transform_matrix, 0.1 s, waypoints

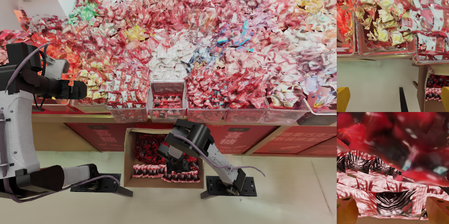R 93 -73 -168, -17 -5 -98, 11 -99 3, 65. L 276 343 328, 51 2 -86, -1 -100 -2, 94. Camera -92 -38 835, 49 2 -87, 2 -100 -1
right matrix: 0.979 0.110 -0.170 0.093 0.104 -0.994 -0.045 -0.073 -0.174 0.027 -0.984 -0.168; gripper: 0.065
left matrix: 0.862 -0.007 0.506 0.276 -0.017 -1.000 0.015 0.343 0.506 -0.022 -0.862 0.328; gripper: 0.094

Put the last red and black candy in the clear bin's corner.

right matrix: 0.982 0.107 -0.157 0.095 0.105 -0.994 -0.020 -0.070 -0.159 0.003 -0.987 -0.168; gripper: 0.066
left matrix: 0.862 -0.007 0.507 0.276 -0.017 -1.000 0.015 0.343 0.507 -0.021 -0.862 0.328
